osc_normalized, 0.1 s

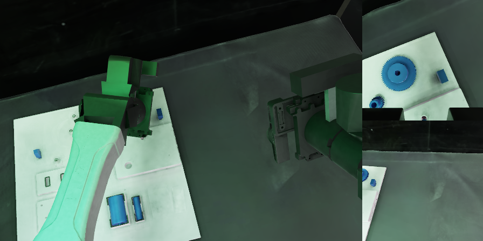R 340 -244 236, 76 1 -65, 2 -100 0, 73. L 499 3 74, 42 -21 -88, -45 -89 0, 10. Camera 182 -7 757, 41 -11 -91, -31 -95 -2

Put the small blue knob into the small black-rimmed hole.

[0.000, 0.000, 0.000, 0.000, 0.000, 0.000, -0.98, -0.006, 0.022, 0.035, -0.002, -0.002, 0.006, 1.00]
